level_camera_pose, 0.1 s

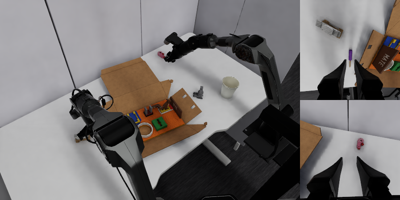R 98 811 974, -51 74 43, 64 -1 77, 38. L -189 808 500, 11 99 1, 77 -9 64, 21. Camera 879, 0 76 64, 100 0 0
R524703493449574543564499577038 L453702375511599501577491564021

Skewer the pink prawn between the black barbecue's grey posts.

R525706505454571554577501564039 L454704374512599499577492563021
